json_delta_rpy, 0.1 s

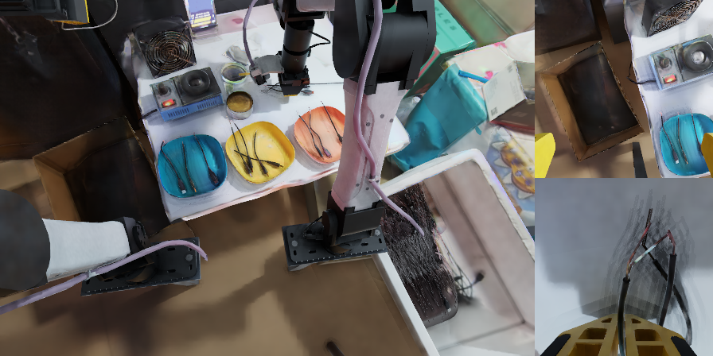R 386 -157 15, -4 0 -100, 100 0 -4, 2. L 278 236 307, 48 0 -88, 0 -100 -1, 94. Camera -80 4 552, 39 -12 -91, -14 -99 7

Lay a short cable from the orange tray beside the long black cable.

{"right": {"grip": 0.00}}
